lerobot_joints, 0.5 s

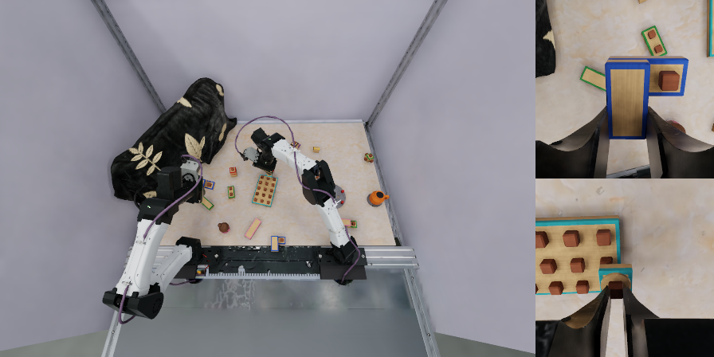R joints 38 135 122 -63 -7 -37, 385 -2 71, 9 25 -97, 97 -26 2, 12. L joints -9 44 53 -52 3 4, 214 267 217, 70 -18 -69, -25 -97 0, 31. Camera -150 -21 979, 48 2 -88, 1 -100 -2
{"right_j1.pos": 38.0, "right_j2.pos": 135.4, "right_j3.pos": 122.3, "right_j4.pos": -63.3, "right_j5.pos": -7.4, "right_j6.pos": -36.5, "right_grip.pos": 14, "left_j1.pos": -8.9, "left_j2.pos": 43.7, "left_j3.pos": 53.2, "left_j4.pos": -52.4, "left_j5.pos": 3.3, "left_j6.pos": 4.5, "left_grip.pos": 35}

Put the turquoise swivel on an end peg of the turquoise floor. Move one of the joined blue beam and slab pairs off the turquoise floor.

{"right_j1.pos": 38.5, "right_j2.pos": 135.2, "right_j3.pos": 121.8, "right_j4.pos": -63.3, "right_j5.pos": -7.8, "right_j6.pos": -36.7, "right_grip.pos": 0, "left_j1.pos": -8.8, "left_j2.pos": 43.7, "left_j3.pos": 53.0, "left_j4.pos": -52.5, "left_j5.pos": 3.7, "left_j6.pos": 4.7, "left_grip.pos": 0}
